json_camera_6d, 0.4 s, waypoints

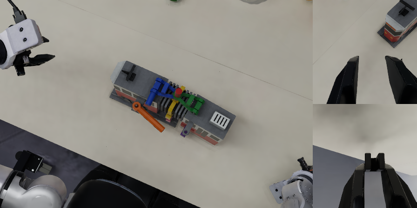R 404 177 881, 58 -9 81, -44 -87 22, 17. L -232 -118 730, 59 -17 79, 36 93 -7, 32. Camera 946, 0 -25 -97
{"right": {"position": [0.404, 0.177, 0.881], "rotation": [-0.680, 0.486, 0.549, -0.444, -0.869, 0.219], "gripper": 0.017}, "left": {"position": [-0.232, -0.118, 0.730], "rotation": [0.724, -0.325, -0.609, 0.357, 0.931, -0.072], "gripper": 0.032}}

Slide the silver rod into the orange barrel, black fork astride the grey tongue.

{"right": {"position": [0.338, 0.139, 0.817], "rotation": [-0.795, 0.515, 0.320, -0.541, -0.841, 0.010], "gripper": 0.000}, "left": {"position": [-0.170, -0.139, 0.718], "rotation": [0.717, 0.216, -0.663, -0.025, 0.958, 0.285], "gripper": 0.033}}
